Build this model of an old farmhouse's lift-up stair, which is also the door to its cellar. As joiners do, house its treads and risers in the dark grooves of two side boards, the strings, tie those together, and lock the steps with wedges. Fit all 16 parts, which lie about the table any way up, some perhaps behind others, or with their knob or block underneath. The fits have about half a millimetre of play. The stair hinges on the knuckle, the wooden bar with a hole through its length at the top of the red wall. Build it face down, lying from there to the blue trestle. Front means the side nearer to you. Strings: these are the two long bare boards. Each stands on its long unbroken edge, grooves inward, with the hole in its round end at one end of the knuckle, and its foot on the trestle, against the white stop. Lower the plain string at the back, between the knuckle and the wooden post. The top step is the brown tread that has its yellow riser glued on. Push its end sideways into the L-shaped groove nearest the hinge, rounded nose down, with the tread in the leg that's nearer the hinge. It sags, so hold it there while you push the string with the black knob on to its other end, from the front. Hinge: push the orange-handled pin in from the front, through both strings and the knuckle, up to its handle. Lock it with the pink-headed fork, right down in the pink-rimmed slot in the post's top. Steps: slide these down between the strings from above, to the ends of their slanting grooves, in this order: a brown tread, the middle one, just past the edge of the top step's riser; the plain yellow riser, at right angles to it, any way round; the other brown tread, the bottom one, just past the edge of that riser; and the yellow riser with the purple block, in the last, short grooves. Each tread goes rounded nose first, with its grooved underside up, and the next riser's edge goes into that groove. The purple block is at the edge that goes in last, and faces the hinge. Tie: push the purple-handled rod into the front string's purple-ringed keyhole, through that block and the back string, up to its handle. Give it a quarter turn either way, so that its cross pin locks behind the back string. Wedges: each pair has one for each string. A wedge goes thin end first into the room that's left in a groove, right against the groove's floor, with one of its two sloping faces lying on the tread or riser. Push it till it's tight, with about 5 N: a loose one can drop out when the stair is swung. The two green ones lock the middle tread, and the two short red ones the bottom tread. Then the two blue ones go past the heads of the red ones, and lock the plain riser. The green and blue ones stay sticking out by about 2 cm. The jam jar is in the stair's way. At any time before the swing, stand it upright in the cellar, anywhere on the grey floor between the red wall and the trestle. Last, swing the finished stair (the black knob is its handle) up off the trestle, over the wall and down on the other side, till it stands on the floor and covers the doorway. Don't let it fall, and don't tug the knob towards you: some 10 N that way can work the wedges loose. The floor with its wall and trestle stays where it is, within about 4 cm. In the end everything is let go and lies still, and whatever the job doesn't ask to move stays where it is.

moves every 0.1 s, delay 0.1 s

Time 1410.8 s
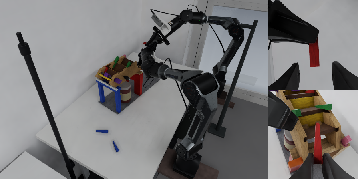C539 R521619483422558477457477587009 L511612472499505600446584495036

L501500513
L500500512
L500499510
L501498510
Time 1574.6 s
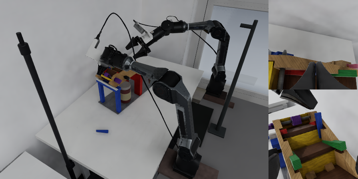C539 R496624471418546465457491590088 L466631456476558578541433562000

L500498502
hold
hold
hold
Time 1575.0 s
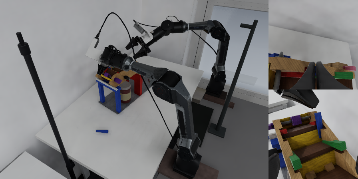C539 R496624471418546465457491590088 L466630457476557579540432562000

hold
hold
hold
hold
hold
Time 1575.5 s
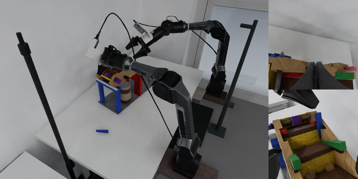C539 R496624471418546465457491590088 L466631457475557578540432562000

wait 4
L501501501
L502503502
L503504503
L504505504
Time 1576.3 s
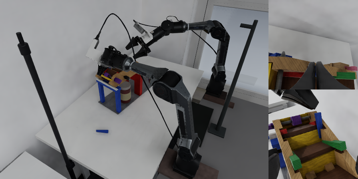C539 R496624471418546465457491590088 L466631457475557578539432562000

L504504506
L503502506
L503502506
L502503506
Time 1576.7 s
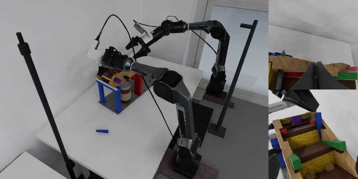C539 R496624471418546465457491590088 L466632457475557578539432562000

L502503506
L502503505
L501503504
L501503504
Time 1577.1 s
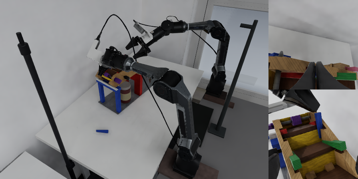C539 R496624471418546465457491590088 L466632458474556579540432562000

L501503504
L501504504
L501504504
L501503504
L501504504
L501504504
L501503504
L501504504
L501504504
L503506504499501498500
L504509504498501498500
L505510504498502498500
L505512504498502497500
L506515504498502496500
L506515504497502496500
L506513504498502497500
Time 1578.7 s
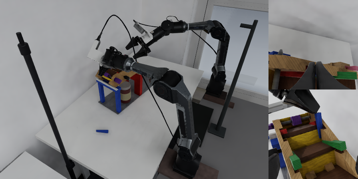C539 R496624471418546465457491590088 L467633458475557578539432562000

L505513504498502497500
L505513504497502497500
L506513504497503497500
L506513504497503497500
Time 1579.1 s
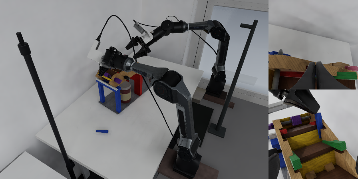C539 R496624471418546465457491590088 L467633458475557579539432562000

L506513504497503497500
L506513504497503497500
L506513504497502497500
L506513504497503497500
L506512504498502497500
L505512504498502497500
L505512504497502497500
L505512504497502497500
L507514505497503497500
L508517505497503496500
L508517505497503496500
L508516505497503496500
L508517505497503496500
L508517505497503496500
L508516505497503496500
L508517505497503496500
L508517505497503496500
L508516505497503496500
L508516505497503496500
L508517505497503496500
L508517505497503496500
L508517505497503496500
L508516505497503496500
L506512504498502497500
L504508502499501498500
L502504501499501499500
L500500500500500500500
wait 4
L498496497
L496491494
L494487491
L491482489
L490483490
L491487492
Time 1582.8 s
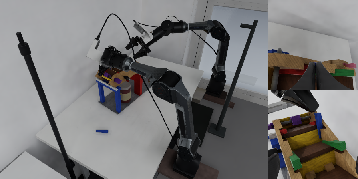C539 R496624471418546465457491590088 L467630457478558579539432561000

L493491495
L494493496
L493492496
L493492496
L494492496
L494492495
L494491495
L494491496
L494492496
L494491495
L494491495
L494492496
L494492496
L494491495
L494491495
L494491496
L494491496
L494491496
L494491496
L494491496
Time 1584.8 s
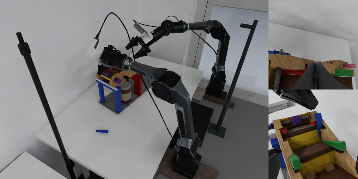C539 R496624471418546465457491590088 L466630457478558579539432562000

L495493496
L496495497
L498496498
L498496498
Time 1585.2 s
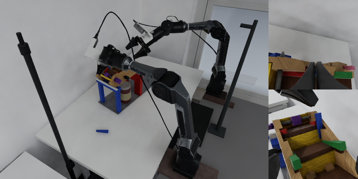C539 R496624471418546465457491590088 L465629456477557579539431562000

L498496498
L498496498
L498496498
L498496498
L498497499
L499498499
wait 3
R509499507497501498500 L499499497498501505534
R519498514494502497500 L498499494495502509534
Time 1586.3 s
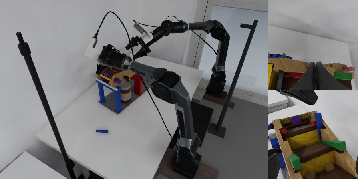C539 R496624471418546466457491590088 L465629456476557578539432562009

R531497520491503496500 L497498490493503514525
R538495520489503496500 L497498488491503516506
R532494513490502498500 L497498490493503514500
R534495510489502498500 L496499490493503514500
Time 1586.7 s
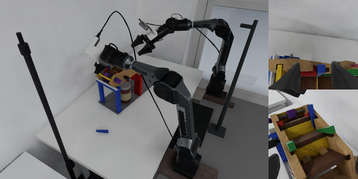C539 R504623479418546466462500593088 L464629452472560575549441565034

R537497509488502498500 L496500490493503514500
R539498509487502498500 L495500490492502515500
R541498507486501499500 L495499488491503516500
R543498505485501499500 L494498487490504518500
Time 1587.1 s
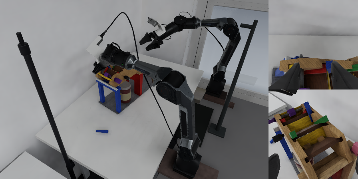C539 R516620485415541467469511594088 L463629448466561571559455567034

R534500501487500499500 L495498490492503515500
R531501498487500500500 L494497489491503516500
R531502496487500500500 L494497487490504518500
R522504494489498499500 L494496485487505521500
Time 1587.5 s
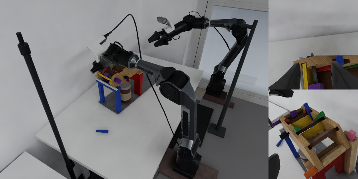C539 R527618488412536468474521594088 L462629444460562567568471567034

R512504492492496499500 L494496485486506522500
R504506491494495498500 L493495485486506522500
R502508490495495498500 L494495486486506522500
R501508490495495498500 L494494486486506522500
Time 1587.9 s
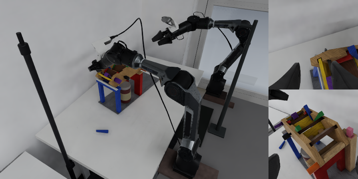C539 R530617489411534468475523594088 L460628438453563562576493565034

R501508490495495498500 L494493487485506522500
R501507491495496498500 L493492487485507522500
R501507491495496497500 L493492487485507522500
R501507491495496497500 L493492487484507522500
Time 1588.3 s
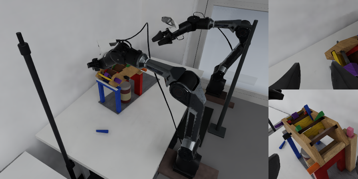C539 R530617489411534468475522594088 L459625432446562557580517558034

R501507490495495497500 L493491486484506522500
R501507490495495497500 L493491487484506522500
R501507490495495497500 L494490488484506522500
R501507491495495498500 L494489489484507522500
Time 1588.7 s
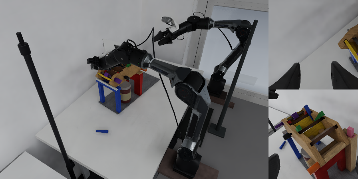C539 R530617489411534468475523594088 L458623427438559552578541546034

R501507491495495498500 L494489489483507522500
R501507491496495497500 L494489489483507521500
R501508490495495497500 L494490489482507521500
R501508490495495497500 L495491490482507521500
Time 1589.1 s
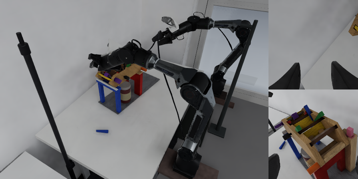C539 R530617489411534468475523594088 L457619420431555547571564529034

R501507490495495497500 L495492491482507521500
R501507490495495497500 L495495492481507520500
R501508490495495497500 L494497493480507519500
R501508490495495497500 L494501494479508518500
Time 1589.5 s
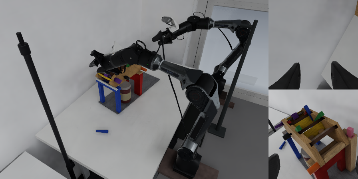C539 R530617489411534468475523594088 L456616416425552542561579511034

R501508490495495497500 L494504495479508516500
R501507491495495497500 L494504499485506513500
R501508490495495497500 L494505501488505511500
R501508490495495497500 L494505502489505509500
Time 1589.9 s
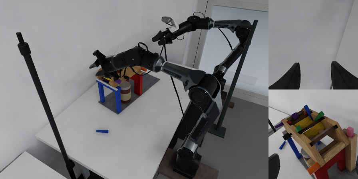C539 R530617489411534468475523594088 L456617413423551538553585494034

R501507491495495497500 L494507502489505509500
R501507491495495497500 L495507502489505508500
R501507491495495497500 L495508502489504508500
R500507491496496498500 L495505504492504507500
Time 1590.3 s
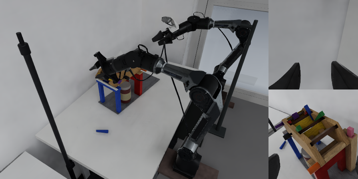C539 R530617489411534468475523594088 L456619411423552537550585485034

R500507491496496498500 L494502505495503506500
R500507492496496498500 L494500506497503506500
R500507492496496498500 L494499506497502505500
R500507492496496498500 L495500506497502505500
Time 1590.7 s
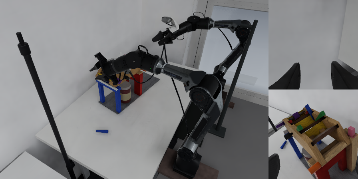C539 R530617488412534467474523594088 L456620411422552536548586481034

R500507493496497498500 L495500506498502505500
R500507493496497498500 L495500505498502504500
R499506495497497498500 L495500505498502504500
R499506495497497498500 L495500505498502504500
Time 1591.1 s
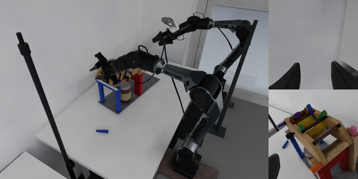C539 R531617488412533466473525593088 L456620411422552536548586481034

R499506495497498498500 L494500505498502504500
R499505496498498498500 L494500505498502504500
R499505496498498498500 L494500505498501504500
R499506496498498498500 L494500505498501504500
